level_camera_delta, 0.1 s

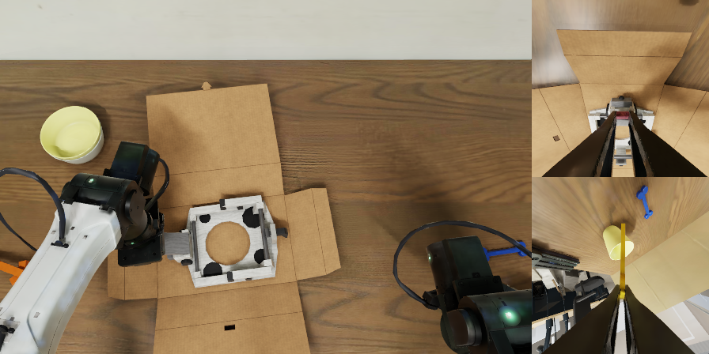R 359 623 23, 72 69 4, 40 -45 80, 6. L -199 731 165, -1 100 1, -15 -1 99, 18. Camera 818, 0 93 37, 100 0 0

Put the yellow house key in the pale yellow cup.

R534485513479490494494 L500500500500500500482
